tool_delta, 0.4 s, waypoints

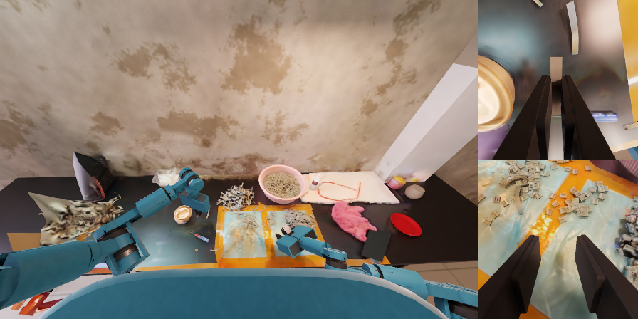R 197 774 351, -33 76 55, 85 -1 53, 29. L -216 782 470, 1 100 0, 92 -1 -39, 7. Base. Camera 857, 0 65 76, 100 0 0

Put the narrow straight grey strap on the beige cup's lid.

R500500500500500500501 L493462497500500487498 B500500500
